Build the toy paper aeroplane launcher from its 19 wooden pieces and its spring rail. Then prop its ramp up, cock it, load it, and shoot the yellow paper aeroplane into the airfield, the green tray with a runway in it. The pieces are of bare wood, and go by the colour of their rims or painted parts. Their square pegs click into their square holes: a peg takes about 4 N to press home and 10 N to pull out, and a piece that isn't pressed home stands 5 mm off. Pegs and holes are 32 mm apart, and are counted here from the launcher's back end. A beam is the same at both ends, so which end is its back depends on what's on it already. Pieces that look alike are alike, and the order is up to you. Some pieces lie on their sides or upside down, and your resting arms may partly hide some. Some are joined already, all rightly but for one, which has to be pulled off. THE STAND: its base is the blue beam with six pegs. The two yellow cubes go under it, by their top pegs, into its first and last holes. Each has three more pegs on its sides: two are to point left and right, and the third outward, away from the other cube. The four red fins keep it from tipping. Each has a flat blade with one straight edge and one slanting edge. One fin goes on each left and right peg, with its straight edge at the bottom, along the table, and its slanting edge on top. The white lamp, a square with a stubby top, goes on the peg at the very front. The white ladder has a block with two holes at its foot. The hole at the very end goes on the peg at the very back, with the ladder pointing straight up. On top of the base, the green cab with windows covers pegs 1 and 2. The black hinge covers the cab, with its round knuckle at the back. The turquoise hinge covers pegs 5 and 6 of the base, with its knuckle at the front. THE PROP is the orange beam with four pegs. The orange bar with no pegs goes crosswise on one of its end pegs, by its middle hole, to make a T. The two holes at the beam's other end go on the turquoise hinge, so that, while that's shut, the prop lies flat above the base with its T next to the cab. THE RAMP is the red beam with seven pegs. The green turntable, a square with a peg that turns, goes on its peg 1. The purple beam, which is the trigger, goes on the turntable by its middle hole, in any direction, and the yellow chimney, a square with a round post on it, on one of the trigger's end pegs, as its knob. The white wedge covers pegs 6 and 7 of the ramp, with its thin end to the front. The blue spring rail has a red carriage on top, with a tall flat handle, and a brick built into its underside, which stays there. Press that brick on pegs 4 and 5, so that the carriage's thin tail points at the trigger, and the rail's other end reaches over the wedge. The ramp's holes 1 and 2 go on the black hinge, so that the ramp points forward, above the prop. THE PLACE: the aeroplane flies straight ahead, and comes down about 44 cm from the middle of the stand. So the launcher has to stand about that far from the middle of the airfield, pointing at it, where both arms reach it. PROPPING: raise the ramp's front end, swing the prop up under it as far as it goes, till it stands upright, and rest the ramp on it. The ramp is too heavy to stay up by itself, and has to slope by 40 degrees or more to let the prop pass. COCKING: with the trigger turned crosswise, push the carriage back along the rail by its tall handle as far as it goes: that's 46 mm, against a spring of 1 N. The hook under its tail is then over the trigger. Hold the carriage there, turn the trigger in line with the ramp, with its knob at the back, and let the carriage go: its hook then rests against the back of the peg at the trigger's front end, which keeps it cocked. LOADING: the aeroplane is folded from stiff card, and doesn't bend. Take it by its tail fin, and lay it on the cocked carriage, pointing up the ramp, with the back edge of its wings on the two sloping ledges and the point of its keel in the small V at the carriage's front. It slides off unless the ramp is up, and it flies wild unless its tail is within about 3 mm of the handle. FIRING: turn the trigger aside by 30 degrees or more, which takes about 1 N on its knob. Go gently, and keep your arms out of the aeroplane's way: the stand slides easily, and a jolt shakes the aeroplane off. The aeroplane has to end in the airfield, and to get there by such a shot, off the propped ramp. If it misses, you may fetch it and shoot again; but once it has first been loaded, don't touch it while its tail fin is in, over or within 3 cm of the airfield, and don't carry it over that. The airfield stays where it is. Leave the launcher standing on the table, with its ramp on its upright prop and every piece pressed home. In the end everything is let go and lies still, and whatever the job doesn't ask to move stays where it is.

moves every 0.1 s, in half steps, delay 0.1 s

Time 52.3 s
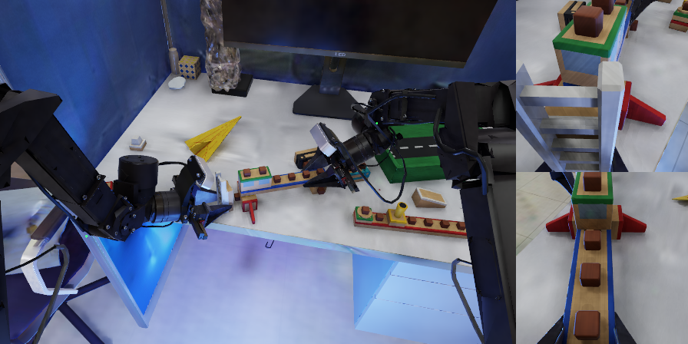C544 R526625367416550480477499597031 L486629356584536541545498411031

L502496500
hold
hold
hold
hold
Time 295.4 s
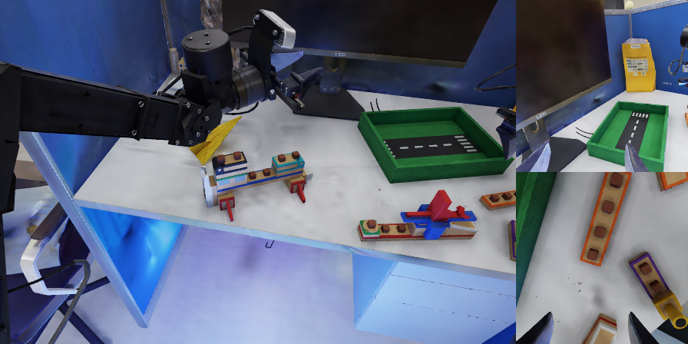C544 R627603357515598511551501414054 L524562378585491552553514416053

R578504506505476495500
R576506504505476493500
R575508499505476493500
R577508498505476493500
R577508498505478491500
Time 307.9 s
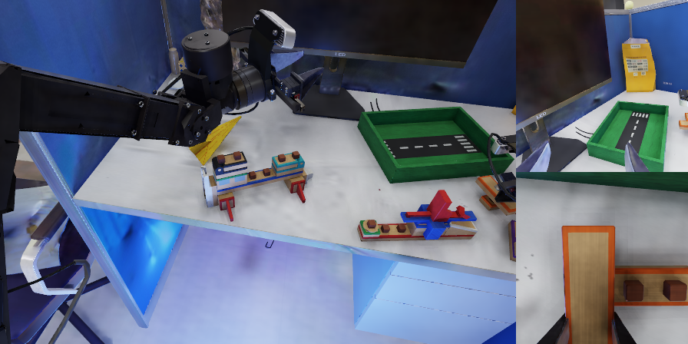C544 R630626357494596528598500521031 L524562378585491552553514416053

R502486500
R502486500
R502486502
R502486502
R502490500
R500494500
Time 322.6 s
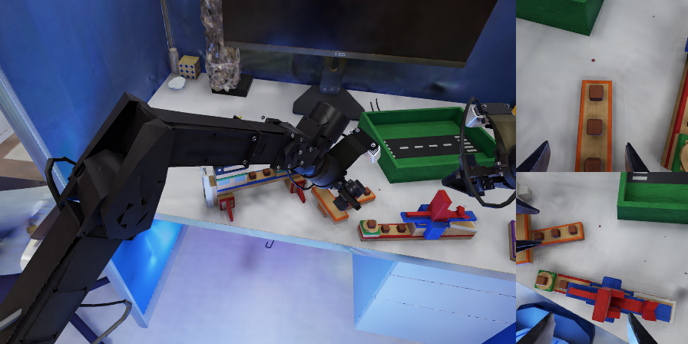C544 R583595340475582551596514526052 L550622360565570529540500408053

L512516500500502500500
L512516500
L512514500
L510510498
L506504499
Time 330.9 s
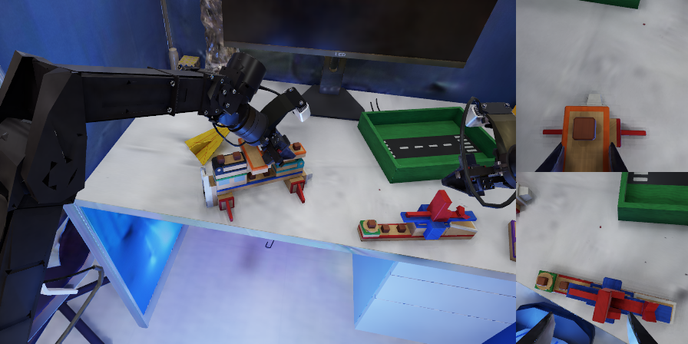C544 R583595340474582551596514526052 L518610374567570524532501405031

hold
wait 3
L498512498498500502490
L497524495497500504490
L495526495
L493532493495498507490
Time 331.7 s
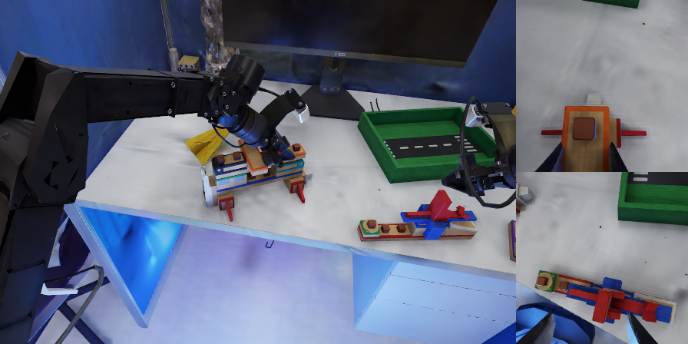C544 R583595340474582551596514526052 L518610374568570523532500405031

L491536491493496509490
L489538490492496511490
L489538490494498511490
L489536490494498511490
L493528493495498509490
L497520495497498508490
L495520495497498508490
L495522495497498508490
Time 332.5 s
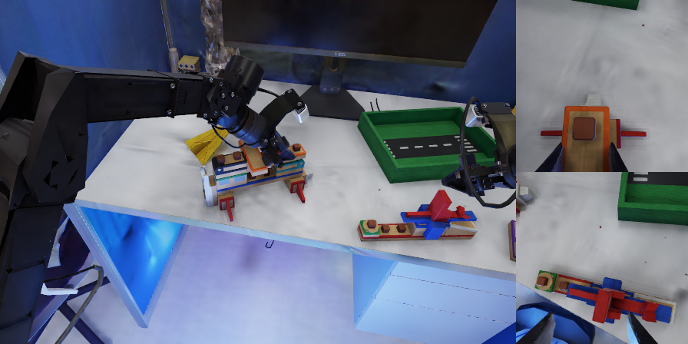C544 R583595340474582551596514526052 L519610374569569523532500405031

L495522495497498508490
L495522495497498508490
L495522495497498508490
L497522493497498506490
L497520493497498506490
L497518495497498506490
L497516495497500506490
L497516495
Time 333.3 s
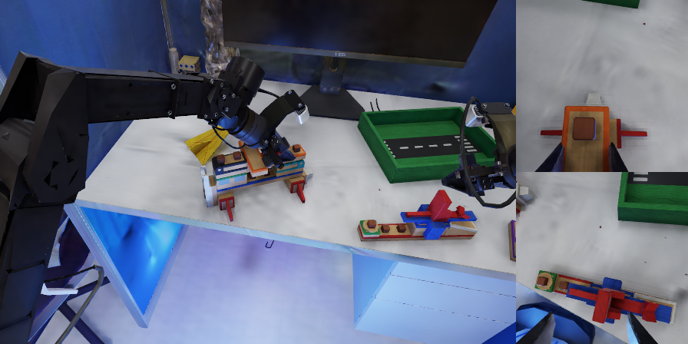C544 R583595340474582551596514526052 L519611374568569523532500405031

L497514495
L497514495
L495516495
L497514495
L497514493
L497514493
L497514495
L495518493499498506490
L495520493501496506490
L491528491495494509490
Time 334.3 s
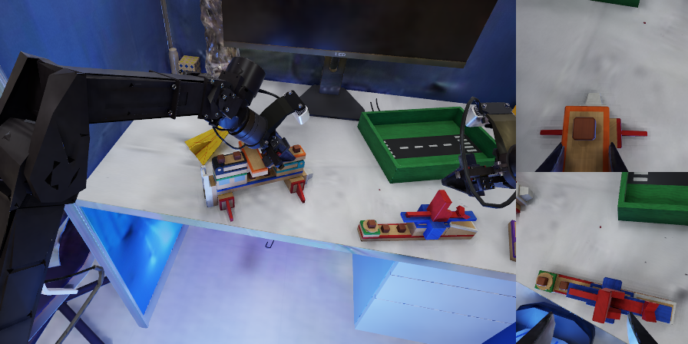C544 R583595340474582551596514526052 L519611374568570524532501405031

L489532490488494512490
L487534490488494514490
L488532488488500510490
L486532488487504504490
L488532488491506503490
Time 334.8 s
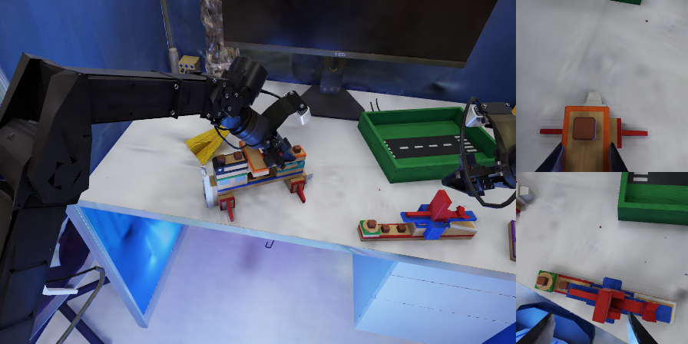C544 R583595340474582551596514526052 L519611374567571523533500406031

L490532486495506503490
L494520489499500506490
L497508493499496506490
L497510495497496506490
L495512495497498506490
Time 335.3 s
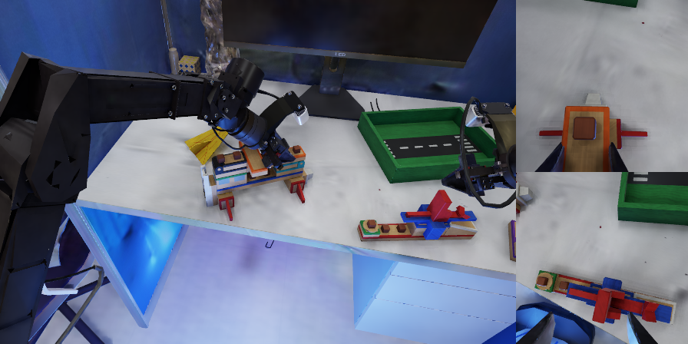C544 R583595340474582551596514526052 L519611374569569522531500405031

L495512495497498506490
L495510493497498506490
L495512495497498506490
L495512495497498506490
L495510495497498506490
L495510495497498506490
L495510495
L495510495
L495510495
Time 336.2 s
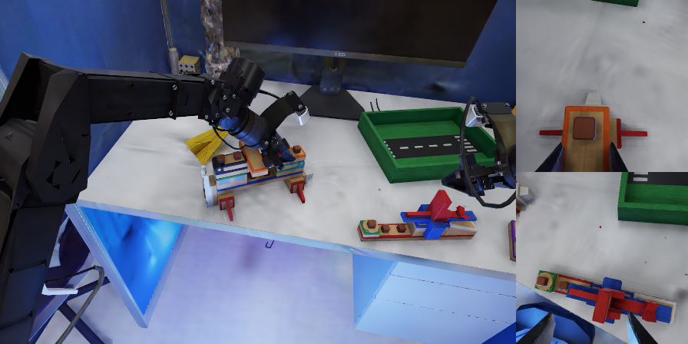C544 R583595340474582551596514526052 L519611374568570523531500405031

L495510495
L495510495
L493518493499500508490
L491526491498500510490
L488534488492500513490
L484542487485502518490
L484540487487502516490
L484540485487498508490
L484540485485494504490
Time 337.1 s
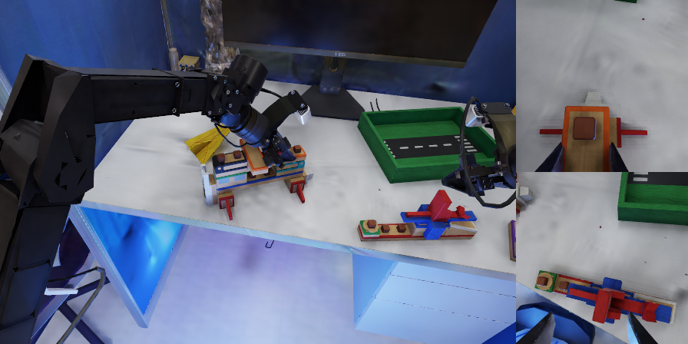C544 R583595340474582551596514526052 L519611374567571521530500405031

L486540486490492502490
L486540486493488503490
L491522491497494506490
L496504497497500506490
L494508497497502508490
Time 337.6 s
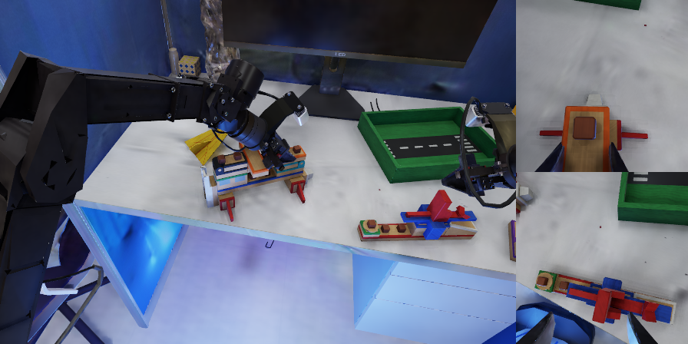C544 R583595340474582551596514526052 L519611374569569524533501406031

L495512493497502506490
L495510495
L495510495
L495512495
L495512495
L495510495
L495510495
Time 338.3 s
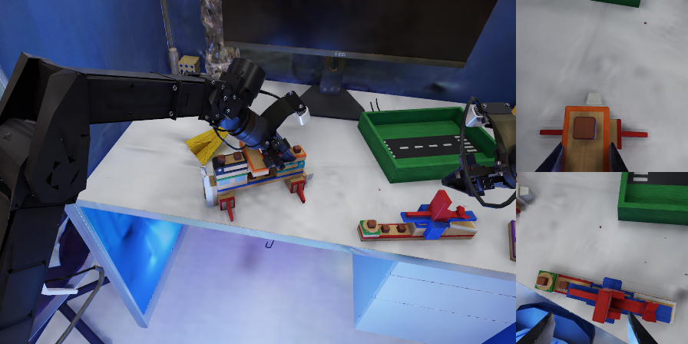C544 R583595340474582551596514526052 L519611374568570524532501405031

L495510495
L495510495
L494510497
L495510495
L495510495
L495510495
L494510497
L494510497
L498502498498500502490
L500494500500500500490
L500494500500500500523
L498496500500500500523
L500494500500502498518
L501488504
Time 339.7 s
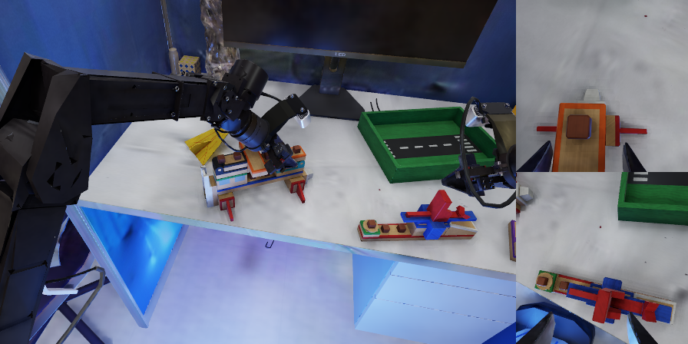C544 R583595340474582551596514526052 L519613373566572523532501405051

L499488506
L499488506501500494500
L501488504
R509494495502502500500 L490466498
R516488488506502501500 L479446493
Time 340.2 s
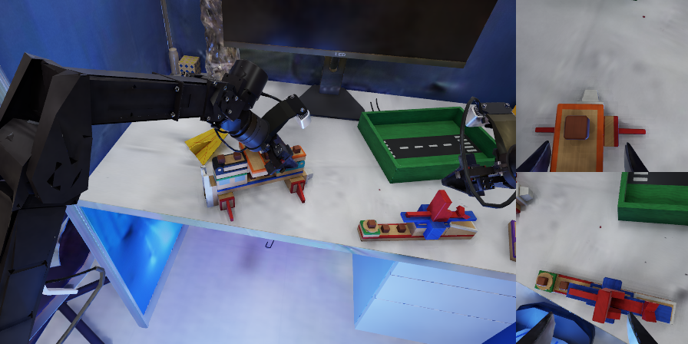C544 R584595340475582552596514526052 L519613372566571522532501405052

R510490489 L496426485503502492500
R499498494 L523408485510504485500
R496504497 L537410483511506483500
R496502497 L559432475509510481500
R496502497 L569456472509510481500
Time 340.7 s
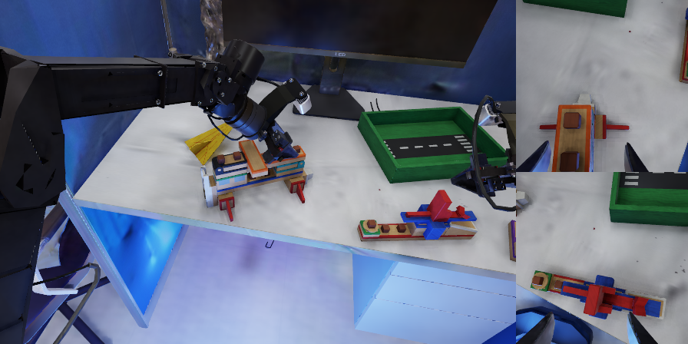C544 R586593339476580554596513525052 L519602369569569522530500405052

R496502497 L580468468509512479500
R496502497 L555470482509508483500
L549484483506508485500
L557498474506508485500
L566506466507510483500
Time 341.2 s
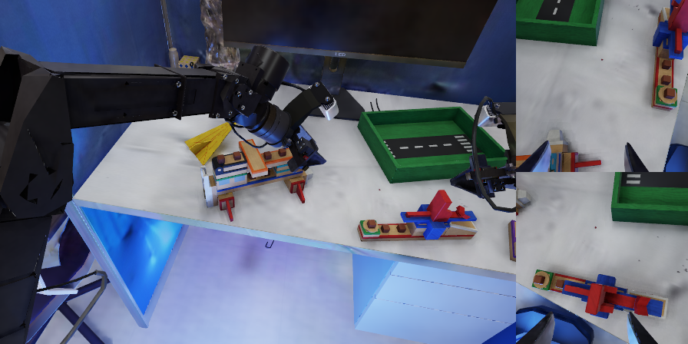C544 R586594339475580554596513525052 L531601362575563518523500403052

L555492474506510485500
L548494479506508485500
L551502471507508483500
L558514464507510483500
L549498471506510485500
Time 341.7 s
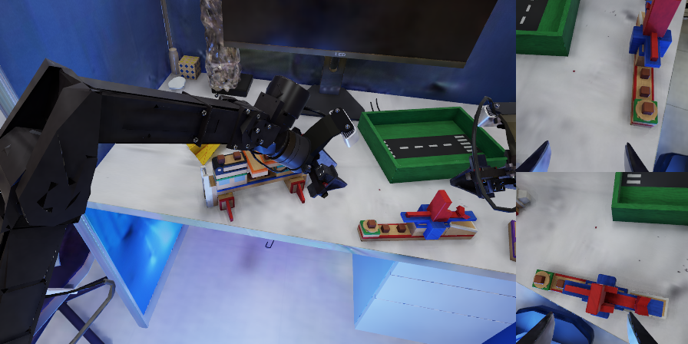C544 R586594339475580554596513525052 L541608353580559513516499401052

L542502478506508485500
L542514476506508485500
L545530469504510486500
L536510475504508488500
L531504485506506487500
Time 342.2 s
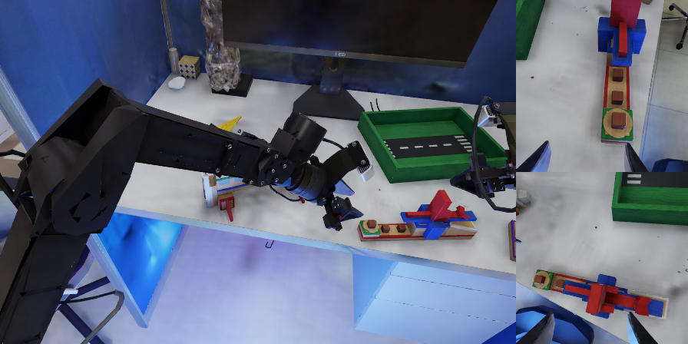C544 R586594339475580554596513525052 L549618344583556507509499400052

L526506490506504487500
L524516486504504488500
L524508486504506490500
L524496492506504489500
L519486497506504489500
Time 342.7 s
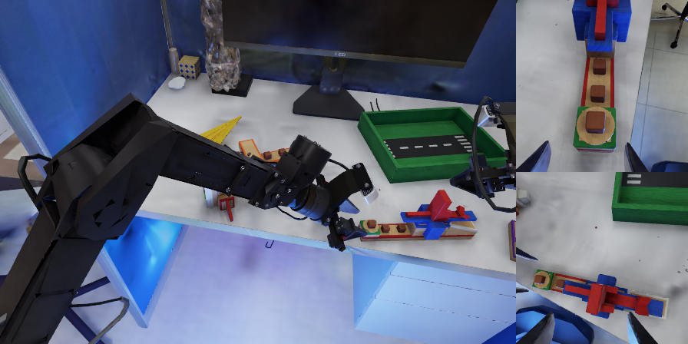C544 R586594339475580554596513525052 L552626341584554504506499400052

L522484499505502491500
L522486501504502490500
L524486500504502490500
L524484502505502491500
L526482502505502491500
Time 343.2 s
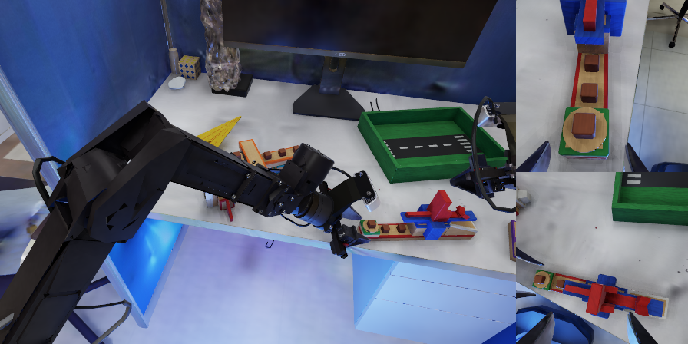C544 R586594339475580554596513525052 L554629339584554503505498400052

L526482502505502491500
L521480505505500491500
L517476507505500491500
L515474508505500491500
L515474506505500491500
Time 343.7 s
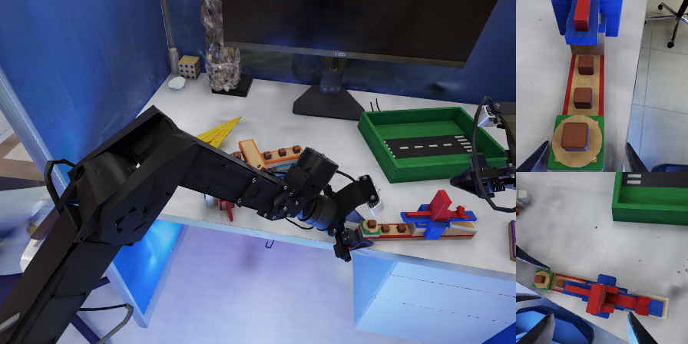C544 R586594339475580554596513525052 L556631339584554502504498400052

L513474506505500491500
L513474506505500491500
L509478505503500492500
L508484503
L504490501
L502492500
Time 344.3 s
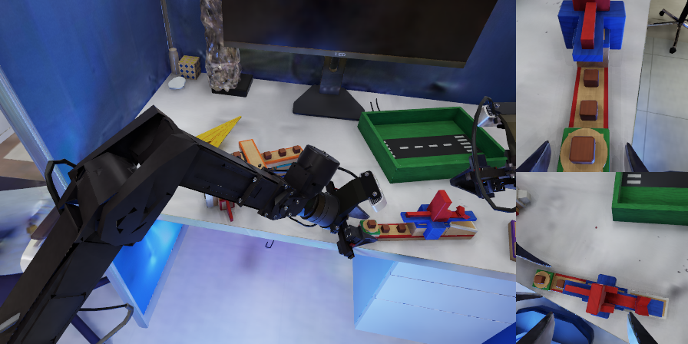C544 R586594339475580554596513525052 L557628340586551504504500400052

L500494498
L500496500
hold
hold
hold
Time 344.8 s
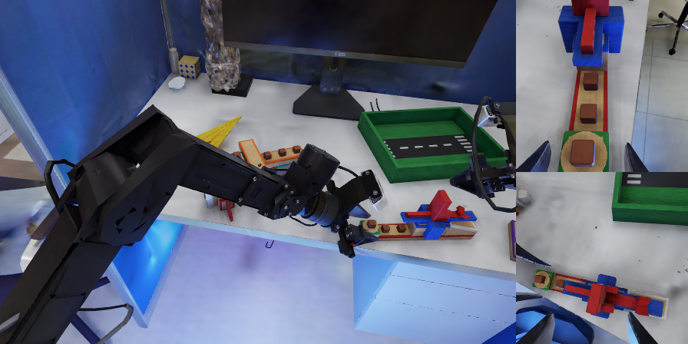C544 R586594339475580554596513525052 L557628340587550503504500400052

L512506500
L522510501
L524518500
L514524498
L510522502
L510520504
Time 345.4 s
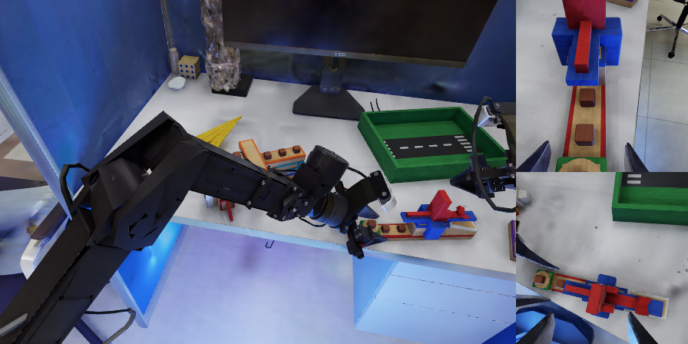C544 R586594339475580554596513525052 L562628339588548503503501400052

L510524502
L510524502
L510524502
L508520501
L502518500499498504460
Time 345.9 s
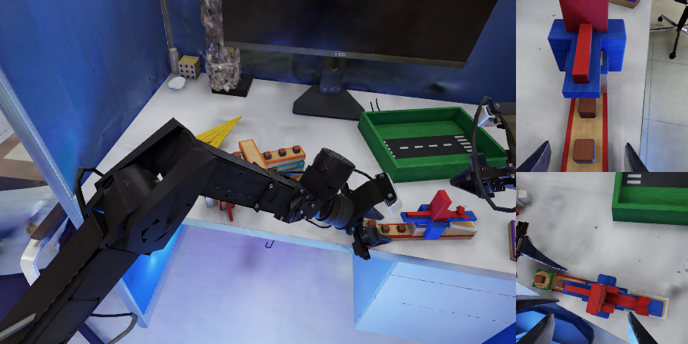C544 R586594339475580554596513525052 L565629340588548503503501400052

L500516502499498504460
L498516502499498504462
L498516502499498504470
L498516502499498504470
L498516502499498504470
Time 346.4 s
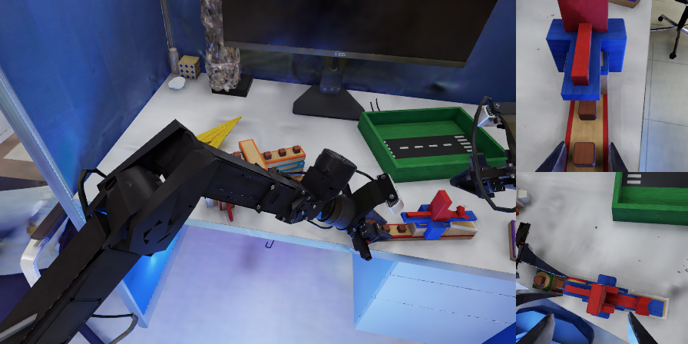C544 R586594339475580554596513525052 L565630340588548503503501400031

L498516502
L496514501
L496512499
L496512499
L496512499
L496510499
L496510499
L496510499
L496510499
L496510499
L498510500
L496510499
L496510499
L496510499
L496510499
L498484500
L498458500
L475432516500496502490
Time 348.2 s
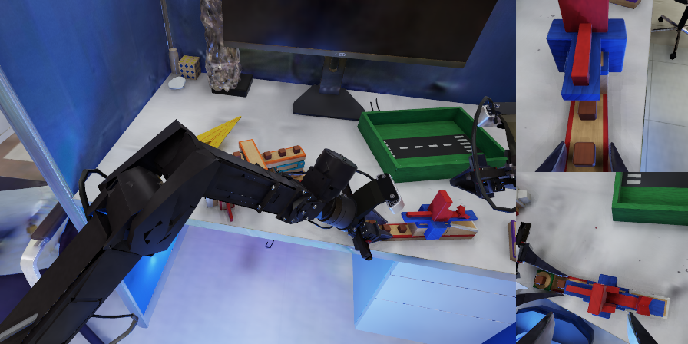C544 R586594339475580554596513525052 L566629340587549504504501400031

L456404536
L441390552503496492490
L433380565506496487490
L428382558506498485490
L426388549506498485490
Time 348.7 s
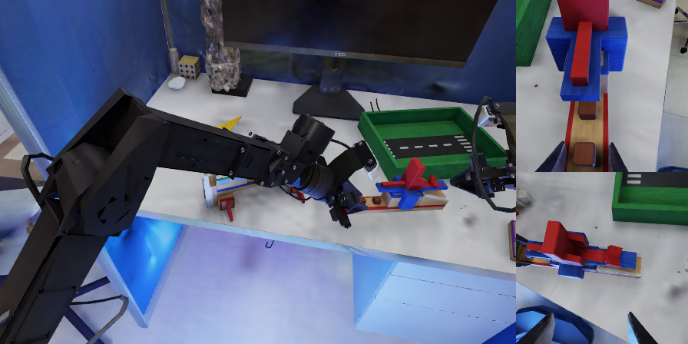C544 R586594339475580554596513525052 L551618351583555510513499401031

L437402531506502485490
L444412524508502485490
L448420520508504485490
L472432510506506487490
L470432510506504487490
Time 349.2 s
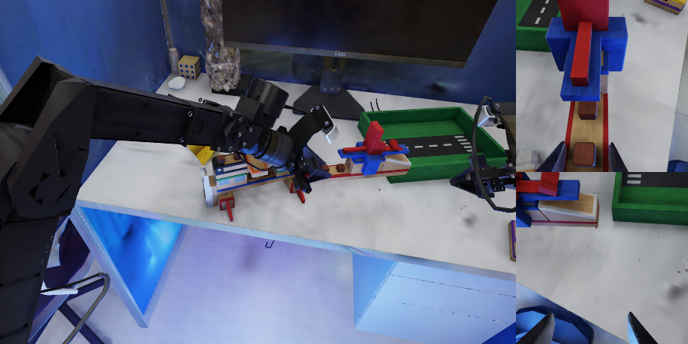C544 R586594339475580554596513525052 L534607359583554516519499402031

L458430508508504487490
L443422515508502485490
L466430513510504485490
L464438509508504487490
L453442503508504487490
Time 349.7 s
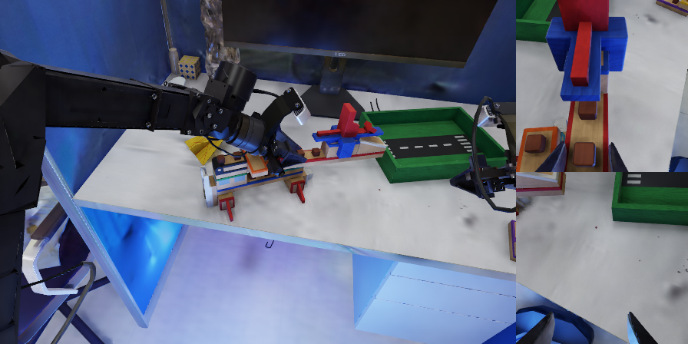C544 R586594339475580554596513525052 L522602363582554519523499403031

L438436507508502487490
L462438508510502485490
L463444504510502487490
L454448497510504487490
L439442501510502487490
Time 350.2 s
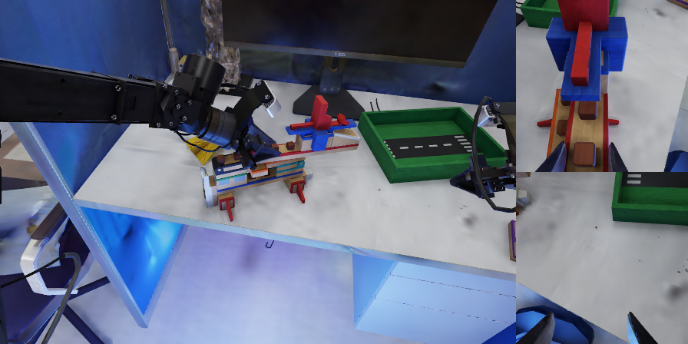C544 R586594339475580554596513525052 L509600364581554522527499404031

L461446504510502487490
L468454497510504487490
L471458489510506487490
L469456493510504485490
L472454498510504485490
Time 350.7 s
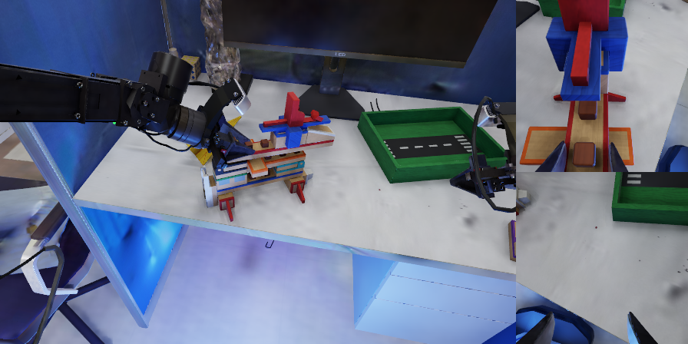C544 R586594339475580554596513525052 L497599364580554525531498405031

L482454499512506488490
L496462497512508488490
L507470493510510487490
L509472495510508487490
L509478497510506489490
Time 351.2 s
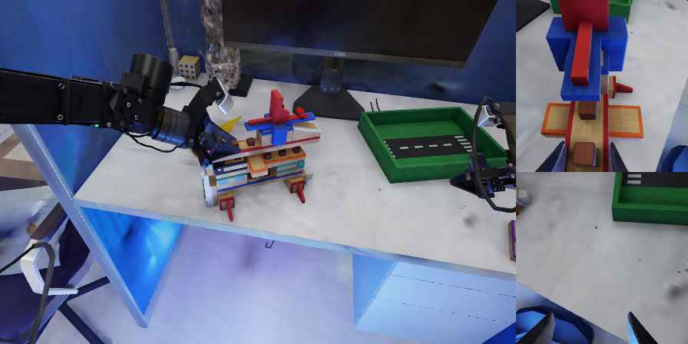C544 R586594339475580554596513525052 L491599365581552528533499406031

L507482497507506491490
L505488497505506493490
L505488497505506493490
L505488497505504495490
L505488497503504494490
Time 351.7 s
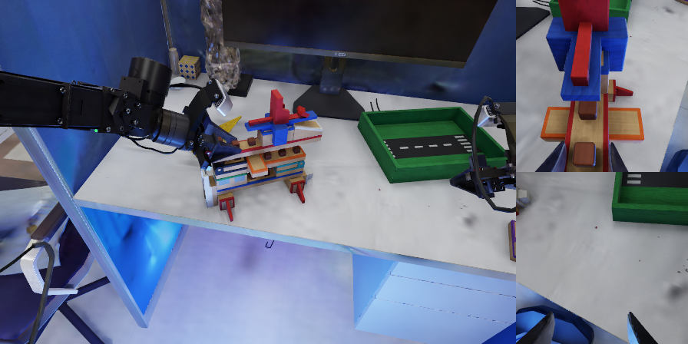C544 R586594339475580554596513525052 L492599365582550528532501405031

L504488499503504496490
L505486497503504496490
L503488496
L503488496
L502488498
L502490498
L502490498
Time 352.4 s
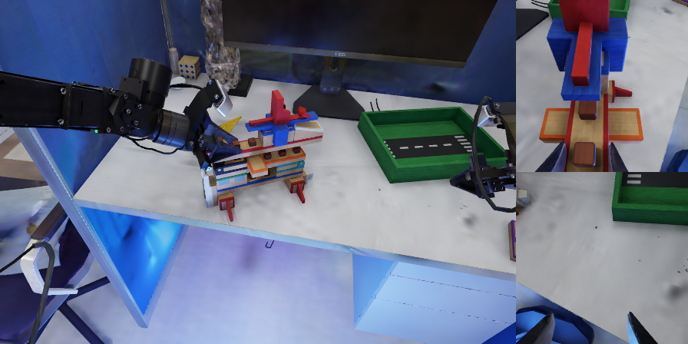C544 R586594339475580554596513525052 L492599365583549527531501405031

L502490500
L502490500
L502492500
L502492502
L502492502
L502492502
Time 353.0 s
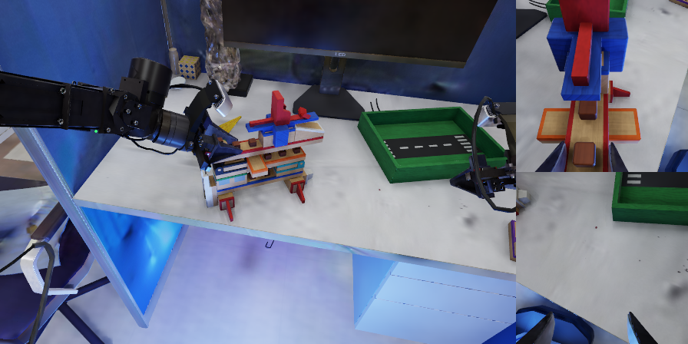C544 R586594339475580554596513525052 L492599364583549527530501405031

L502494502
L502494502
L500496502
hold
hold
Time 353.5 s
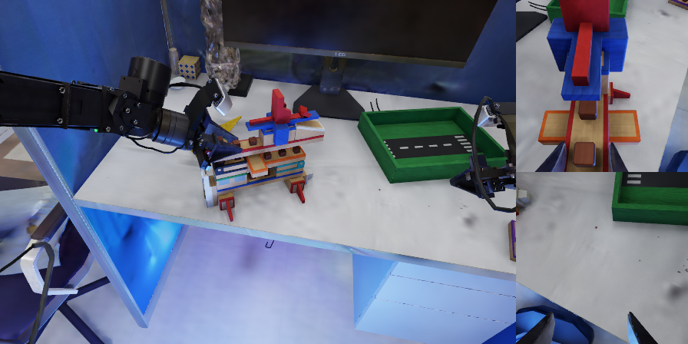C544 R586594339475580554596513525052 L492598364583548527530501405031

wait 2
L500502500
L500502498
L500504498
L500506498
L500510498
L500512498496500499490
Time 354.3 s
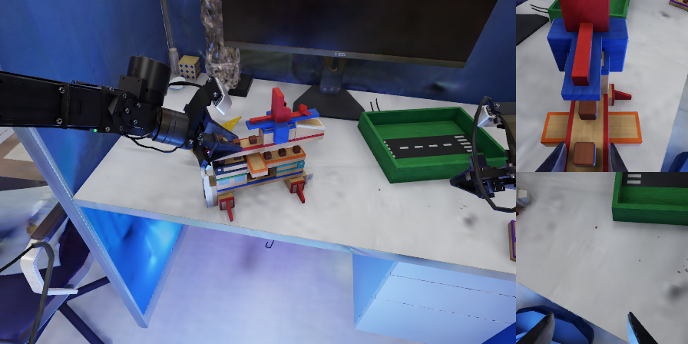C544 R586594339475580554596513525052 L492597365584548527530502405031

L500516498
L500518498494500501490
L500518498493500503490
L499516496
L498512498
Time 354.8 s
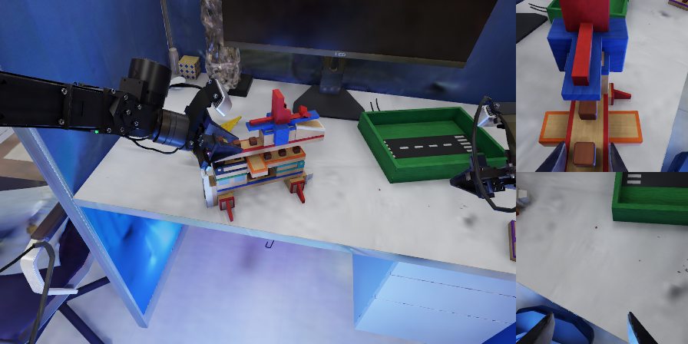C544 R586594339475580554596513525052 L492598365584548527530501405031

L500510498
L500510498
L500512498
L500510498
L500506500
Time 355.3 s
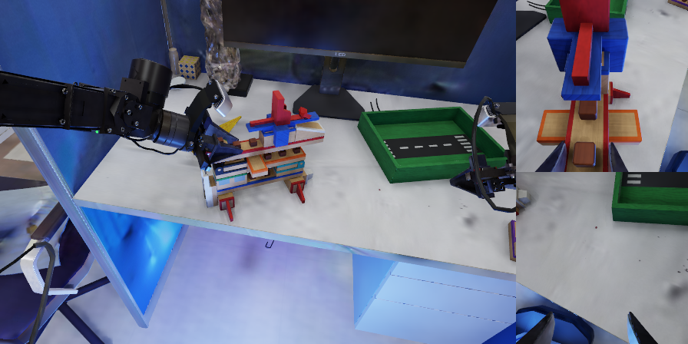C544 R586594339475580554596513525052 L492599365584548526530500405031

L500506500
L498506498
L498506498
L498506500
L500506500
L498504500
L498504500
L500504500
L498504500
L498504500
L500504500
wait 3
L498516498
L497526495495498503490
L497526495495500503490
L495526495493498505490
L495530493491498505490
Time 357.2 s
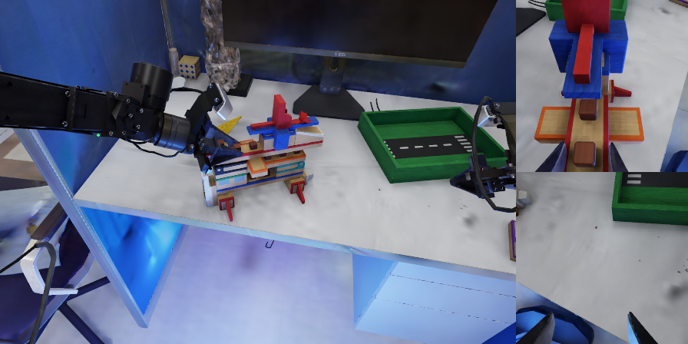C544 R586594339475580554596513525052 L492600365584548526530500405031

L493534493491498507490
L493532493491498507490
L495528491491498507490
L497516493493498505490
L499508494497498504490
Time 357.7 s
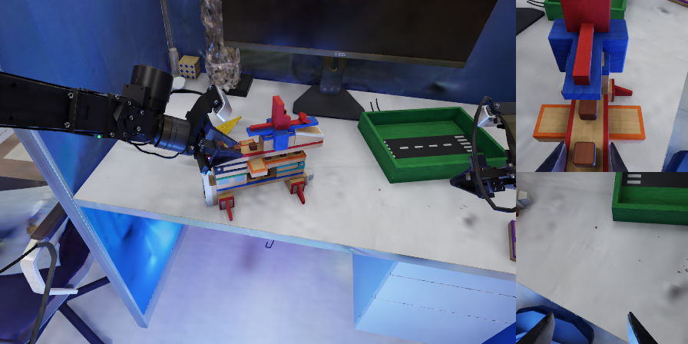C544 R586594339475580554596513525052 L492601365584548526529500404031

L499508494
L499510494
L497510495495498503490
L499510496495498503490
L499510496495498503490
L497510495495498503490
L499510494
L499508496
L499508496
L499508496
L499508496
L499506496
L499506496
L498506498
L498506498
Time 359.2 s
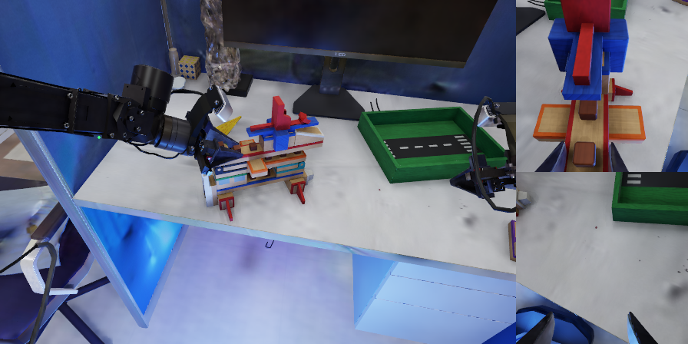C544 R586594339475580554596513525052 L492601365584548526530500405031

L498506498
L498506498
L499506496
L498504498
L498506498
L498506498
L498504498
L500498498500500500490
L502490500502502498490
L502490500502502498523
L502492500502502498523
L502488502505502497519
L507460519518504489500
L509454522520504487500
